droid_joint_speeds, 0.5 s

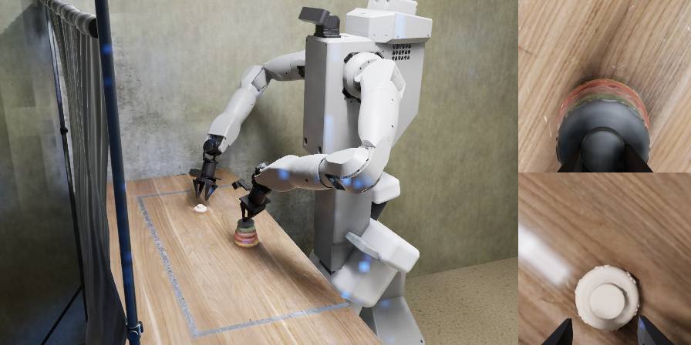R joints -49 -70 89 104 -65 -33 -1, 489 -298 61, 33 28 -90, 65 -76 1, 39. L joints 56 51 -97 -118 70 45 -18, 406 44 103, 22 -38 -90, -87 -49 -1, 26. Camera 951 1708 915, -31 -89 -34, -94 33 0

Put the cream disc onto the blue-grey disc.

[0.02, 0.06, 0.01, -0.06, 0.01, 0.02, -0.01, 0.56, 0.00, 0.00, 0.00, 0.00, 0.00, 0.00, 0.00, 1.00]
